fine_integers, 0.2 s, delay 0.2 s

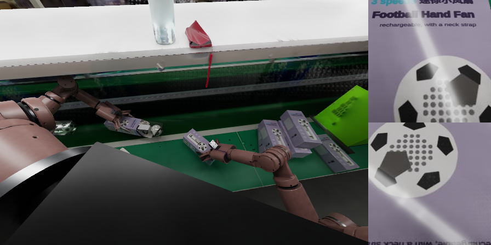R 360 27 76, 30 62 -73, 90 -44 0, 78. L 345 442 110, 8 -72 -69, -99 -12 0, 78. Base. Head 19 53. Camera 57 22 681, 57 21 -79, 33 -94 -1
35974,2683,7631,-22123,-13687,-8777,7756,34503,44229,11017,18599,-16470,7964,7778,0,0,0,3402,9177

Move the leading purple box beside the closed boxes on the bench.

38589,-3555,7410,-24647,-10523,-9769,7441,33537,33850,10652,18289,-16729,7818,7453,-1,-1,0,3395,9176
